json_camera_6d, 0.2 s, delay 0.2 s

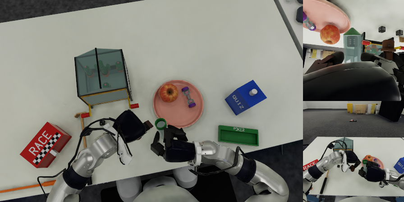R 38 97 622, -34 -58 74, -89 44 -6, 33, tips -20 63 131, -21 101 125, -47 35 52. L -50 107 631, 8 35 93, 89 -45 9, 18, tips 20 73 130, 16 94 129, 49 36 55. Camera 755, 0 -30 -95
{"right": {"position": [0.038, 0.097, 0.622], "rotation": [0.291, 0.681, 0.672, -0.894, 0.444, -0.062], "gripper": 0.033, "thumb": [-0.020, 0.063, 0.131], "index": [-0.021, 0.101, 0.125], "middle": [-0.047, 0.035, 0.052]}, "left": {"position": [-0.050, 0.107, 0.631], "rotation": [-0.456, -0.821, 0.344, 0.886, -0.454, 0.091], "gripper": 0.018, "thumb": [0.020, 0.073, 0.130], "index": [0.016, 0.094, 0.129], "middle": [0.049, 0.036, 0.055]}}

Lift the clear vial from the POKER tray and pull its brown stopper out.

{"right": {"position": [0.038, 0.097, 0.623], "rotation": [0.291, 0.682, 0.671, -0.894, 0.443, -0.062], "gripper": 0.000, "thumb": [-0.020, 0.063, 0.131], "index": [-0.021, 0.102, 0.125], "middle": [-0.047, 0.035, 0.052]}, "left": {"position": [-0.056, 0.109, 0.683], "rotation": [-0.522, -0.811, 0.266, 0.853, -0.502, 0.141], "gripper": 0.000, "thumb": [0.020, 0.073, 0.130], "index": [0.016, 0.094, 0.129], "middle": [0.049, 0.036, 0.055]}}
